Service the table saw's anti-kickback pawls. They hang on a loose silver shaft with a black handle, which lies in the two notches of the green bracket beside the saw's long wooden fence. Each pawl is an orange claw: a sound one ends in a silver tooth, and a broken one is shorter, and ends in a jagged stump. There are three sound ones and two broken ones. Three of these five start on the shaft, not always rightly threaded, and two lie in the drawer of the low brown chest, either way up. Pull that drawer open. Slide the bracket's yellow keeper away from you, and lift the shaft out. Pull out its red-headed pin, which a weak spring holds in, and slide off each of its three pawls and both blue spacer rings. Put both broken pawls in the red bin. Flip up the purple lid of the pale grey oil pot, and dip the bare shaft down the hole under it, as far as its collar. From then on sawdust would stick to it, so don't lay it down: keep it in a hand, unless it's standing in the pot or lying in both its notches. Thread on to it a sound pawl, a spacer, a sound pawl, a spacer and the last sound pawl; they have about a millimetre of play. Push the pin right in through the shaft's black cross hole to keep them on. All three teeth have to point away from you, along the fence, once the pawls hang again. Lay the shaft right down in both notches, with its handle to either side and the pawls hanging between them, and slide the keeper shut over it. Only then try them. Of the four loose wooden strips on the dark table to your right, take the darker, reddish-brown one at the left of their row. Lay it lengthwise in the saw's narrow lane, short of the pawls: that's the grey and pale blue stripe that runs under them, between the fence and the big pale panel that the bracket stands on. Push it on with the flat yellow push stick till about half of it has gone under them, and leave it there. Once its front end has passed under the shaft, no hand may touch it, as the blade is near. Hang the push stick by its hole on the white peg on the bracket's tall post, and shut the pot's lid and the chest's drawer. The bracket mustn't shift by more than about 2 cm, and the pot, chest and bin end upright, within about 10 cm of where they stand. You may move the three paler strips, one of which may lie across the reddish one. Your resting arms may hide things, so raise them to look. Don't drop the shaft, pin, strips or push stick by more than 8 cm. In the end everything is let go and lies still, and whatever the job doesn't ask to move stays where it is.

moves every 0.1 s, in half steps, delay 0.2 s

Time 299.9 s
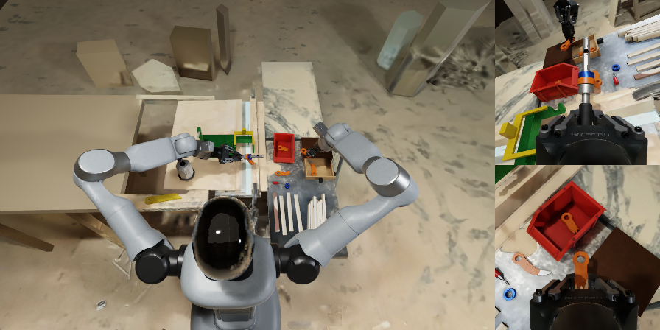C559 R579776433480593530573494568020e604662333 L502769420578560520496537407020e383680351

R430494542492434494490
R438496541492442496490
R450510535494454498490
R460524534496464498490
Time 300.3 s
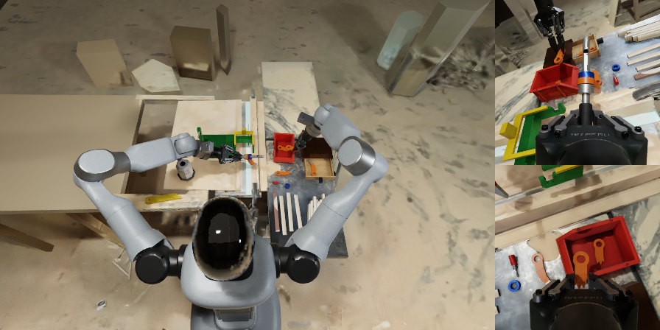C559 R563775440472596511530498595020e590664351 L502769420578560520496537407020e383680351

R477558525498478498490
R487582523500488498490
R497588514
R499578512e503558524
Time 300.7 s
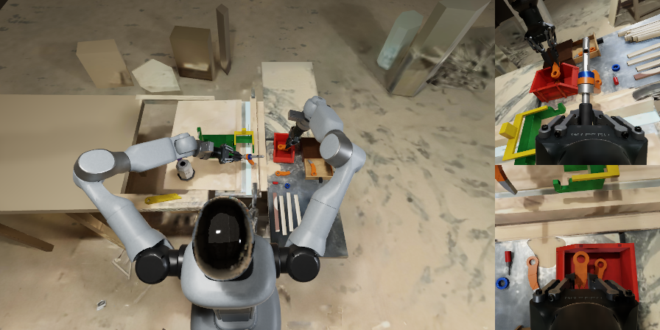C559 R555783446472596502508500600020e581673362 L502769420578560520496537407020e383680351

R501552510e507542514
R500532506
R502512506500502500514
R502504504500500500512
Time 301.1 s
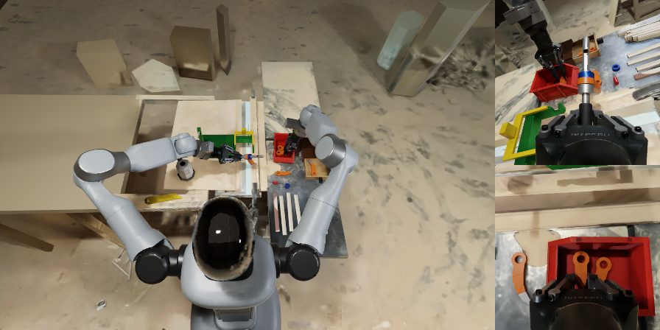C559 R555797447473596501506501600020e581683367 L502769420578560520496537407020e383680351

R500500502500500500510
hold
hold
hold
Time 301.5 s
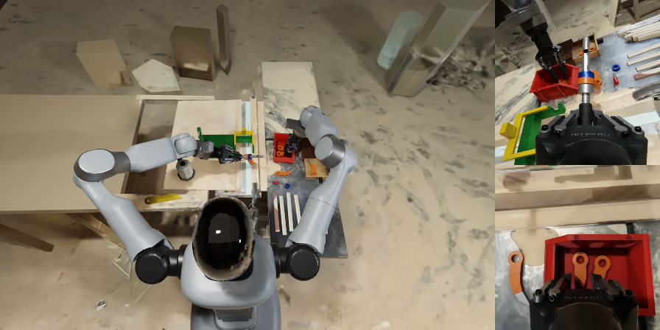C559 R555798448473596501507501600031e581684367 L502769420578560520496537407020e383680351

R498482496
R498464492
R497420482502500502500
R498390470502502506500
R484386457505504524500
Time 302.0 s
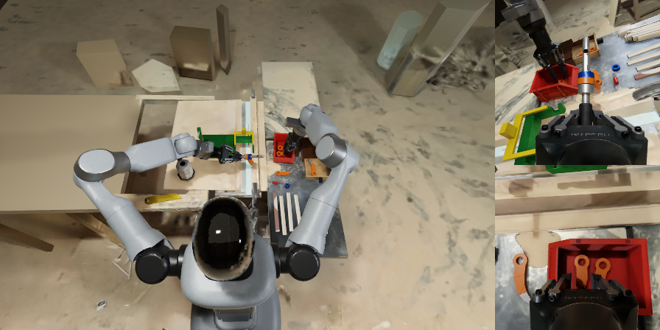C559 R554793446472596501507501600031e582680365 L502769420578560520496537407020e383680351

R471402444508506540500
R458424428509510559500e632504397
R444430423512510571500e642538388
R442434417512510577507
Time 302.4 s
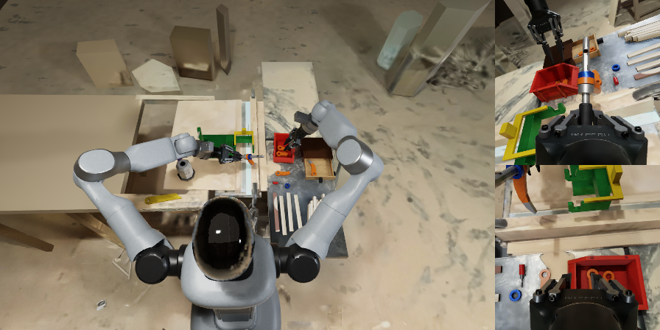C559 R550771438453588507510498599031e595671351 L502769420578560520496537407020e383680351

R439432415512510577507
R442436419510510571507
R446440423510510567500
R457450440509508555500e550578431
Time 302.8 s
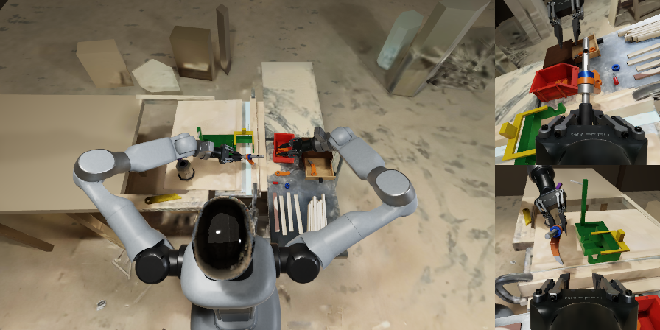C559 R541759424419557517519496598036e618680331 L502769420578560520496537407020e383680351

R467466448506506544500e533564450
R476472469504504530500
R485486477501502518500
R492492492500500508500
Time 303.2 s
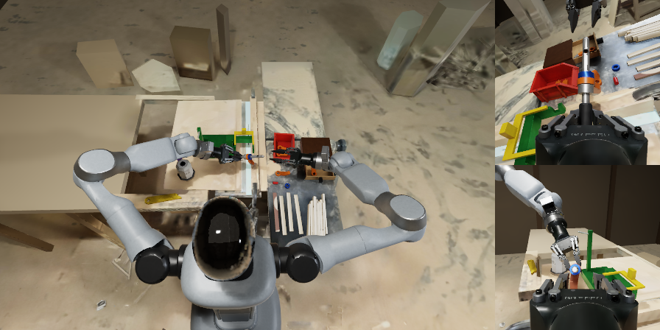C559 R532748412405519526526498597039e629695316 L502769420578560520496537407020e383680351

R498498496
hold
hold
hold
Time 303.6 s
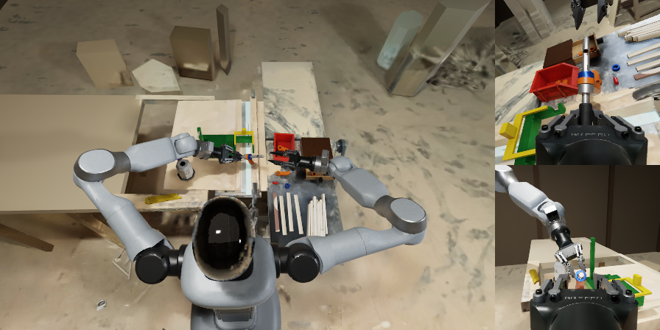C559 R530747409404512526526500597039e630697315 L502769420578560520496537407020e383680351

R494502504
R488506505
R465518512
R447528515
R435534513
R435536513
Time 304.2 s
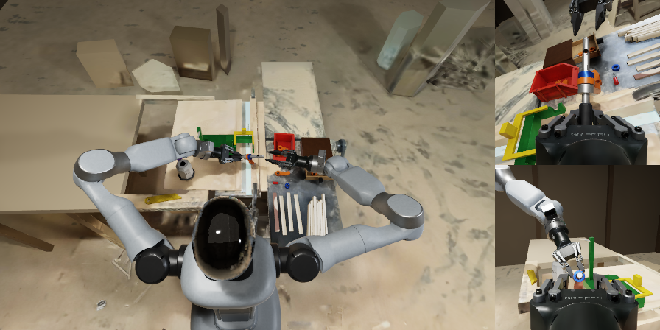C559 R528748411404512527527500596039e629696318 L502769420578560520496537407020e383680351

R439534511e479516551
R443530511e484524545
R462522508
R474514505
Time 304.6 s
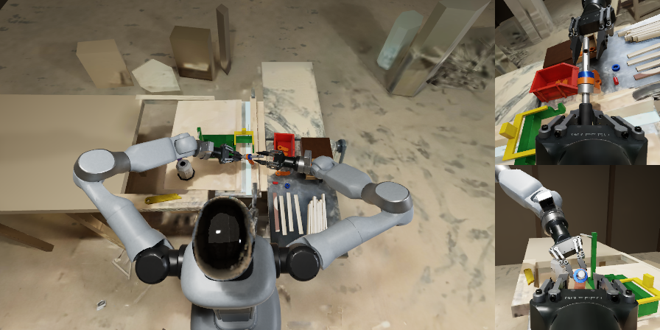C559 R514755415404512526526500596039e624696330 L502769420578560520496537407020e383680351

R490508505502500500472
R496504502502500500472
R502502502500500500480e504514496
R500500500500500500486e504512496
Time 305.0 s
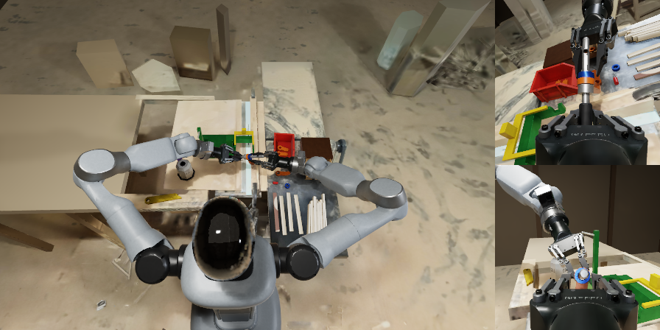C559 R509757415404512526526500597029e622698334 L502769419578560520496537407020e383680351

R502500500500500500486
R502502500500500500486
hold
R516494497
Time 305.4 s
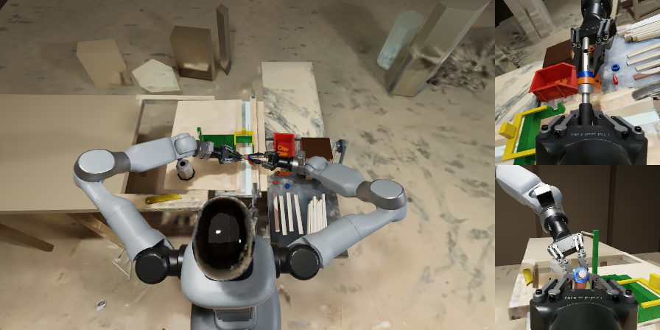C559 R509758415404512526526500597026e623699333 L502769419578560520496537407020e383680351

R532484492
R559472487
R573464482
R581462480
R579466480e530520424
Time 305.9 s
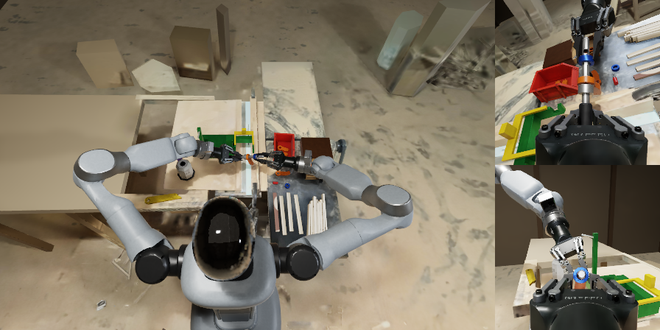C559 R517753413404512525525501597026e626699326 L502769419578560520496537407020e383680351

R571494484499498486490e521516441
R565516491499496474490
R566544498498490456490
R572576496495488440490
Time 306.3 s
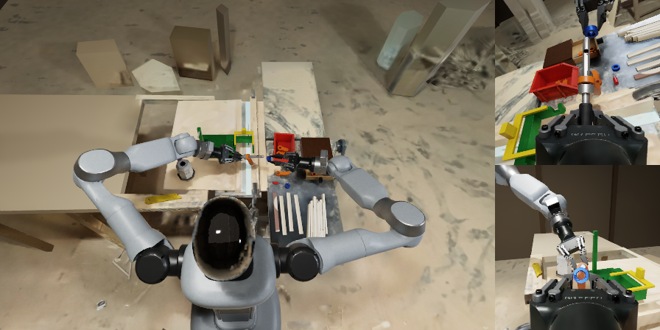C559 R532751408405519523523500597026e631701314 L502769419578560520496537407020e383680351

R578590498494486432490
R580596494492484427490
R582596494492484425490
R581596492492482427490
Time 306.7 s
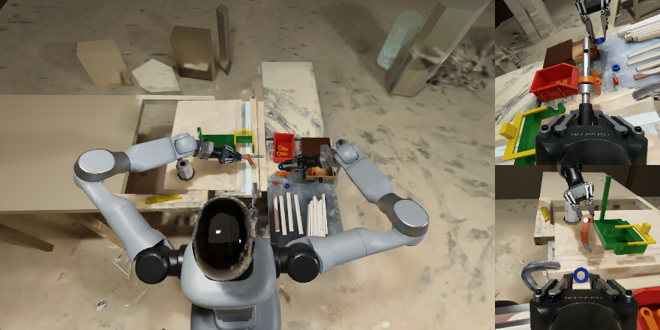C559 R547768407420559512513496599026e629696315 L502769419578560520496537407020e383680351

R565592491491484439490
R555592491493488450490e469480554
R534584494496494470490e482504539
R510574493497496488490
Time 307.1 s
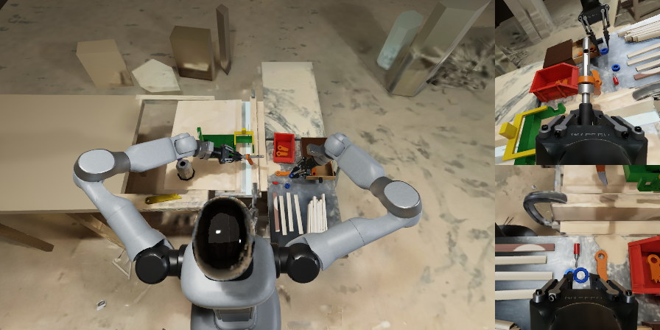C559 R562787405457590501500499600026e623687326 L502769419578560520496537407020e383680351

R504552496
R504536498
R504518500500500500514
R504510500500500500514
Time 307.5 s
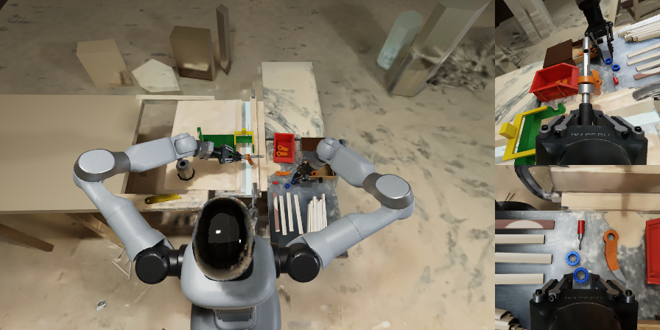C559 R564799405465594499497501600026e621688331 L502769419578560520496537407020e383680351

R504504502500500498512
R502502500
hold
hold
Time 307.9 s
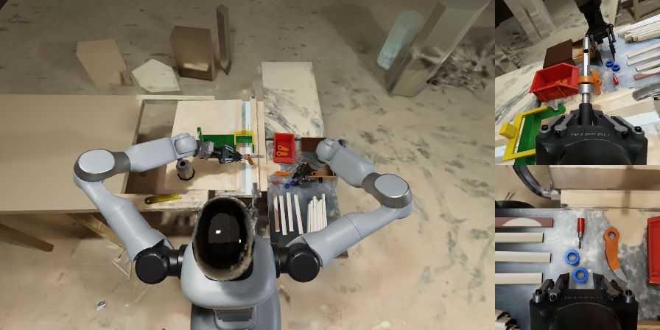C559 R564801405466594498497501600039e621688332 L502769419578560520496537407020e383680351

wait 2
R504486500
R506470500
R498438504503502510500
R488414503503506520500
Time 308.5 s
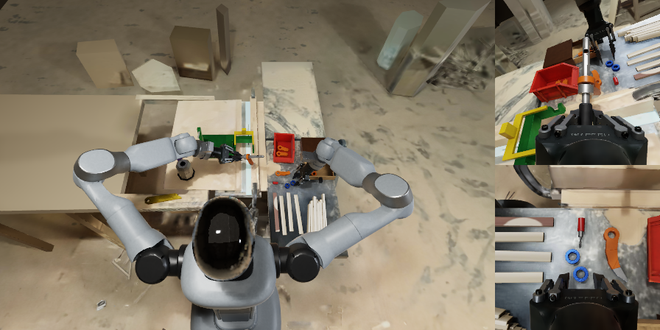C559 R565799405466594498497501600039e621688331 L502769419578560520496537407020e383680351

R461404510506510540500
R439406515509512555500
R433410512509518563500
R425406512508518567500
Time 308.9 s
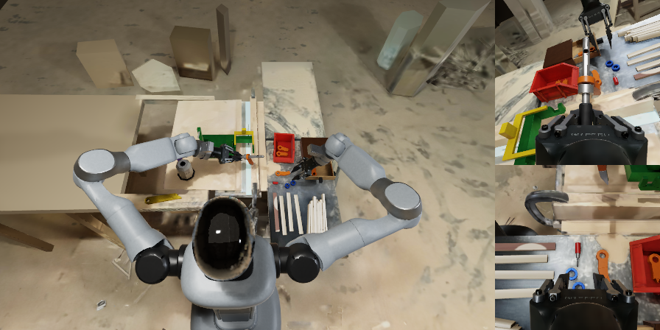C559 R559782405447585503502498600039e625689323 L502769419578560520496537407020e383680351

R423406510508516569500
R423406510508516569500
R433420508507516560500
R440432503505512552500
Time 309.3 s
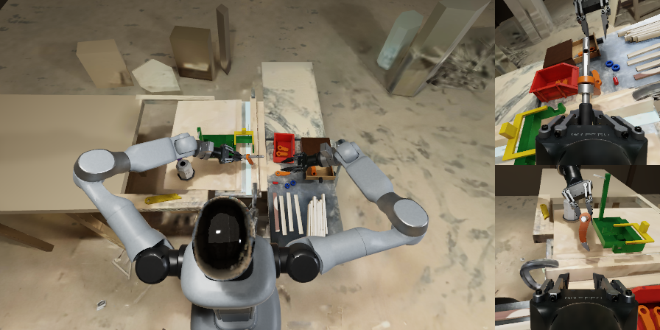C559 R543762408415550516516496599039e630698314 L502769419578560520496537407020e383680351

R440454505504508540500
R440474507504506530500
R433502508501504518500e490510538
R431522510500500508500e485506549
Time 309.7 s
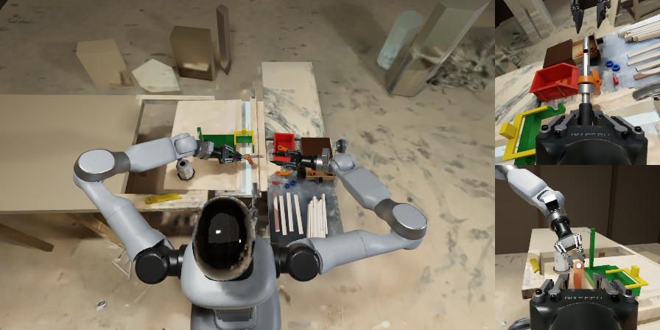C559 R533750410405520525525499597039e631703312 L502769419578560520496537407020e383680351

R431528512
R433532516
R439532515
R443530515
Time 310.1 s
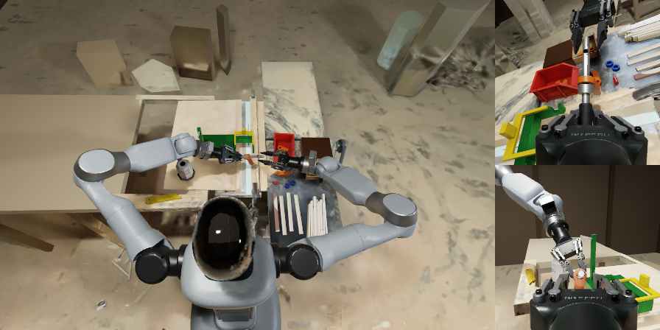C559 R518753413404512526526500596039e628703323 L502769419578560520496537407020e383680351

R461520512
R475512509
R492504508500502500473
R498500504500502500473
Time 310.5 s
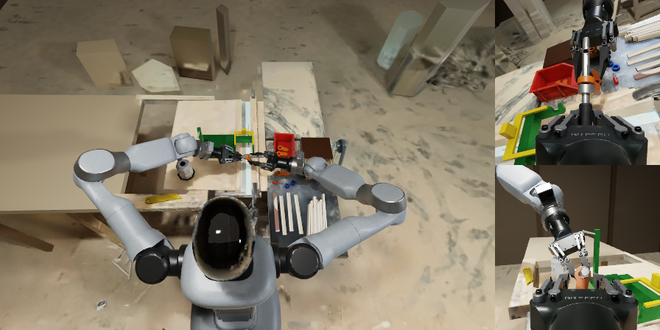C559 R508759415404512525526500597039e624703332 L502769419578560520496537407020e383680351

R500498502500500500480
R500498500500500502484
R500498500500500502484e502510496
R500498500500500500484
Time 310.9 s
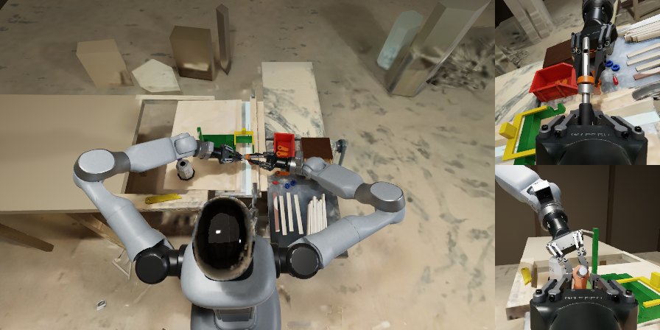C559 R507759416404512526527500596028e623704333 L502769419578560520496537407020e383680351

hold
hold
hold
hold
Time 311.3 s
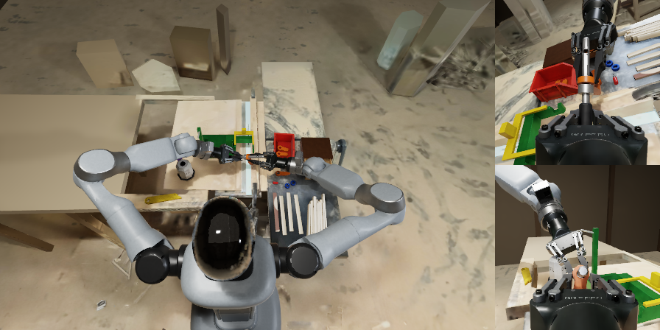C559 R507759416404512526527500596028e624704332 L502769419578560520496537407020e383680351

R514490497
R528482492
R553470487
R567462482
R575458480
R575460480
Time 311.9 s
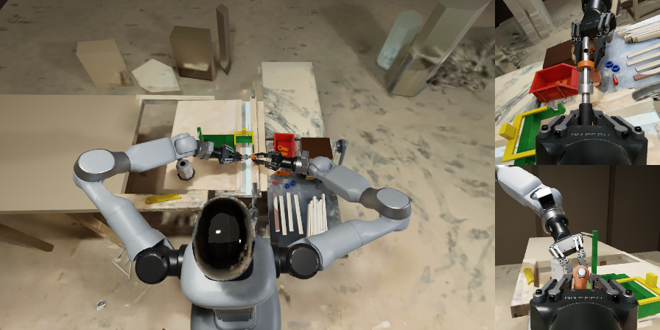C559 R515755414404512526526500597028e627704326 L502769419578559520496537407020e383680351

R571464484
R565468485
R548478495
R532484498
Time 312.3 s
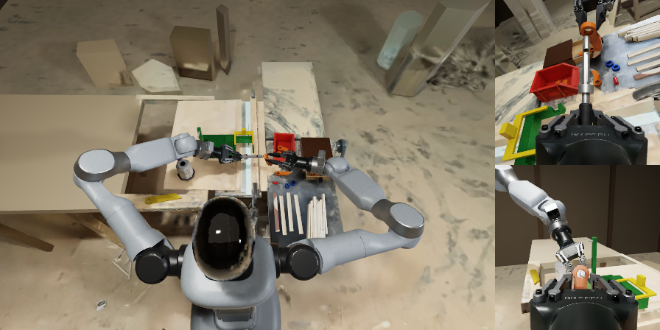C559 R528748409404512525526501597028e631705313 L502769420578560520496537407020e383680351

R516492501 L488492497512506509490
R508496502 L478484497521510515490
R502498502 L464466494537518526490
L453460489550524535490
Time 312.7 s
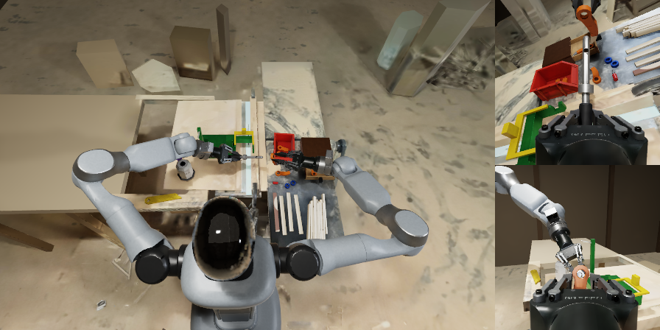C559 R534745408404512526526500597028e633706308 L500768420576562521492542409020e382678349

L449450489556526537490
L447454483554528539490
L447456483554528541490
L449454485556528541490
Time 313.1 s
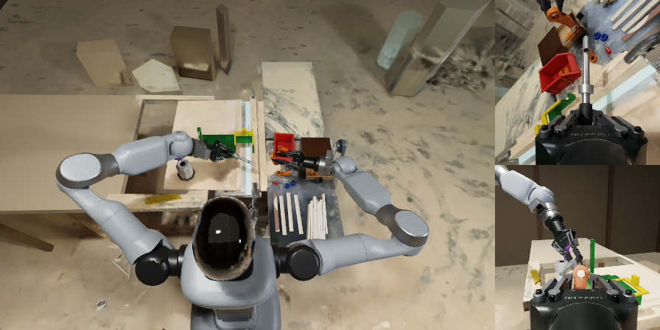C559 R534745408404512526526500596028e633706308 L490760419564569534465565433020e380668339

L449454483556528539490
L447456483556528539490e468488428
L443460483554528541490e464500426
L439462483554526541490
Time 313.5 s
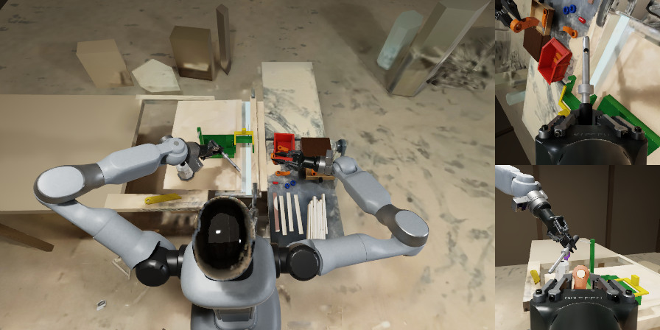C559 R534745408404512526526500596028e633706308 L478749418551568552433570474020e375661324

L426464490554526539490
L418470492554528539490
L406476499552526539490
L402480501550524537490
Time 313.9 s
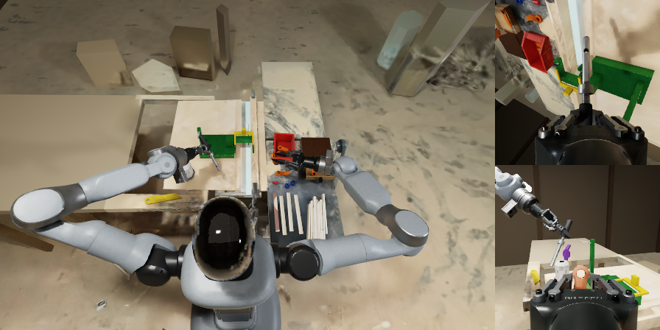C559 R534745408404512526526500596028e633706308 L463740418544557570414548515020e367664308

L410486505544520530490
L422490504537518526490e478548425
L430502506525512517490e497512450
L429514510517506511490
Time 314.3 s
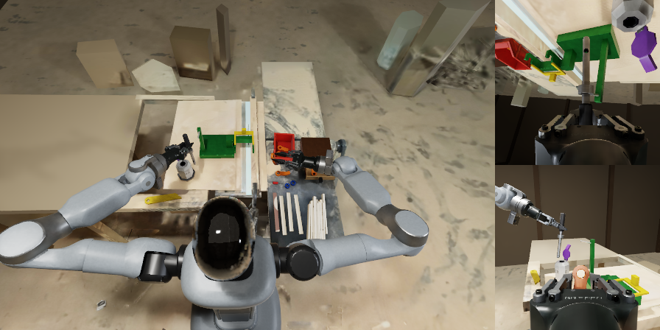C559 R534745408404512526526500596028e633706308 L444736419544541580411514543020e357677290

L450522507508502506490
L468520506
L488508503
L494502502
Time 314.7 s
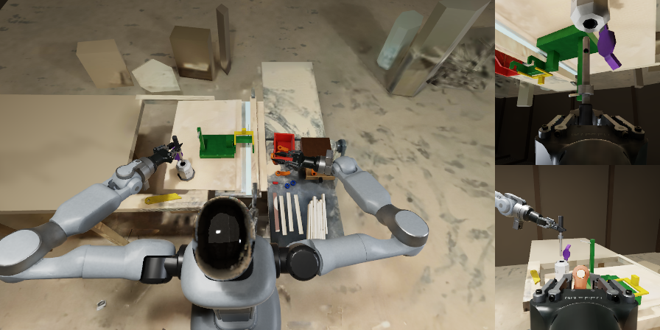C559 R534745408404512526526500596028e633706308 L433739420546536581412503548020e357677284

hold
hold
L500510502502500500490
L500522502504500498490
L498540500
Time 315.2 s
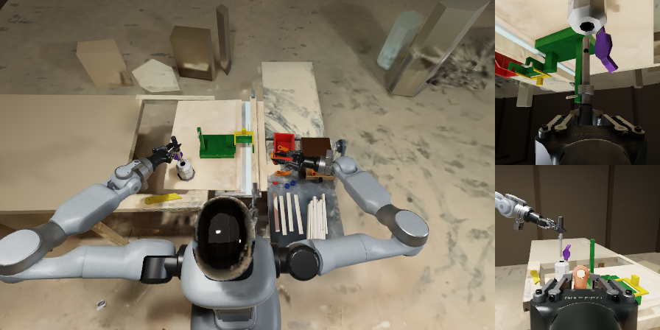C559 R534745408404512526526500596028e633706308 L432740420546536582412503548020e357678284

L498548500
L498554500
L498560500
L498566500
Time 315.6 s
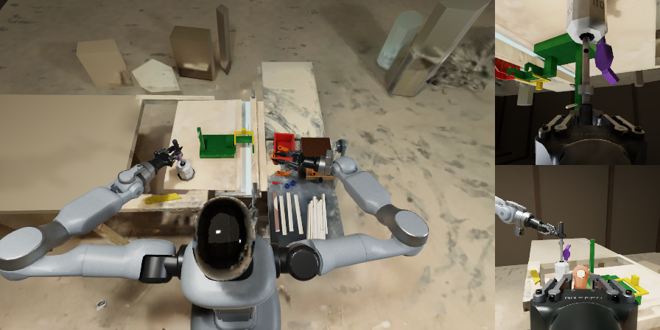C559 R534745408404512526526500596028e633706308 L432746420546534582412502548020e355681286

L498568500
L498566500
L498562500
L498544500
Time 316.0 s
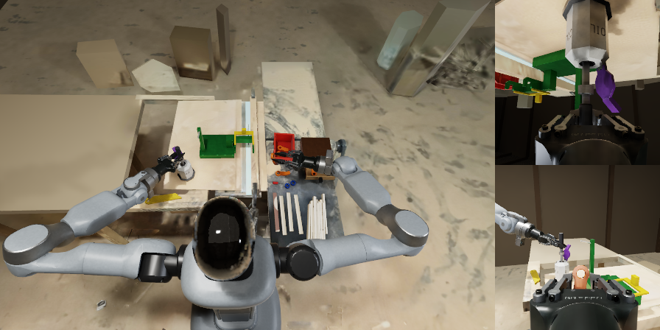C559 R534745408404512526526500596028e633706308 L433760420546534582412502548020e352691290

L496528500
L498512502
L498506502
L498504500
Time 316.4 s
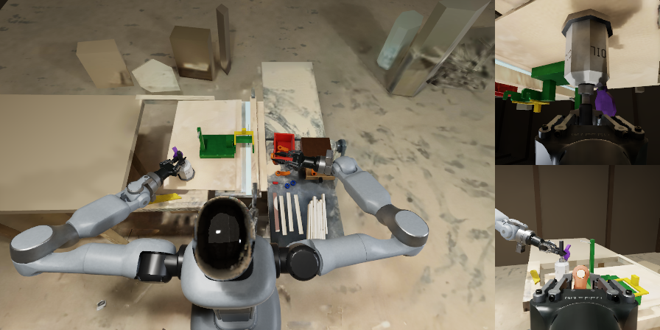C559 R534745408404512526526500596028e633706308 L432767420546534582412503548020e351698292

L498504500
L498504500
L498504500
L498504500
L498504500
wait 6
L500486500
L500468500
L502422500
L506386500
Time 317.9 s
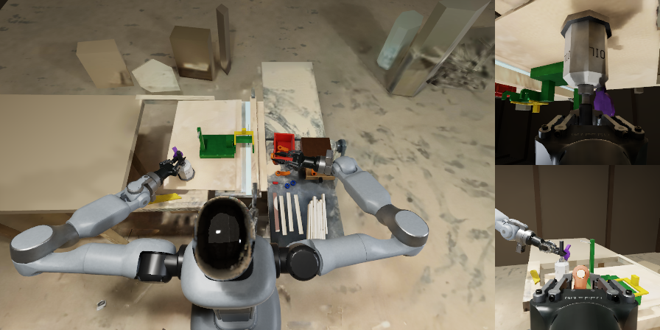C559 R534745408404512526526500596028e633706308 L432767420545535582412503547020e351696291

L508374500506502500490
L510382499
L516406497496500496490e523444473
L522426497490496491490e517462481
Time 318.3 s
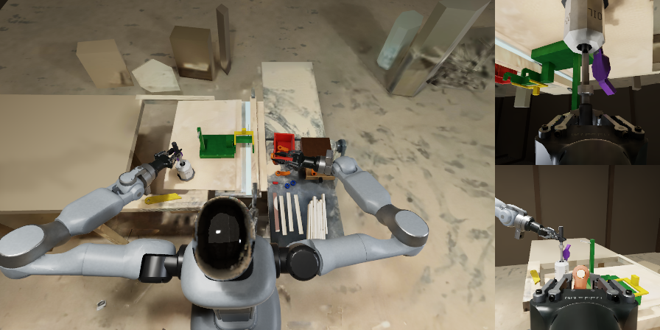C559 R534745408404512526526500596028e633706308 L431748420545535582412503547020e355682287

L540460494479490483490
L552480493469486474490
L569492488458482466490
L573494488450478461490
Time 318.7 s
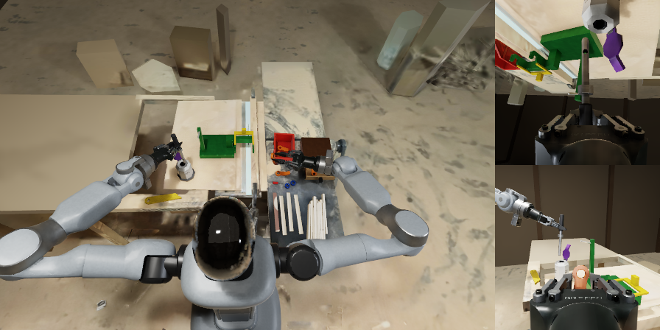C559 R534745408404512526526500596028e633706308 L435738420543542580410518539020e358675285

L579492488450478461490
L572494494448476461490
L572498496448476461490
L570502500448476463490
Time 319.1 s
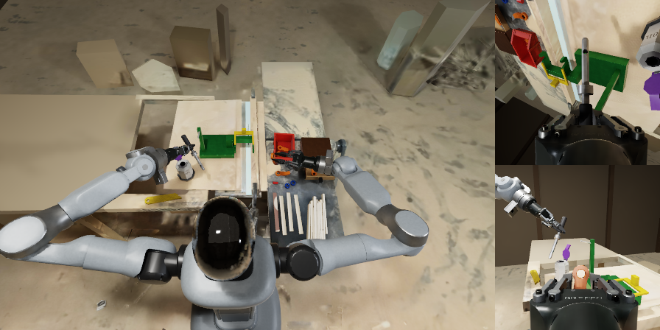C559 R534745408404512526526500596028e633706308 L448739417544557569414550513020e358675295

L574514504448474463490
L576522508448474461490
L580536510448474461490e535494588
L581542514448472461490
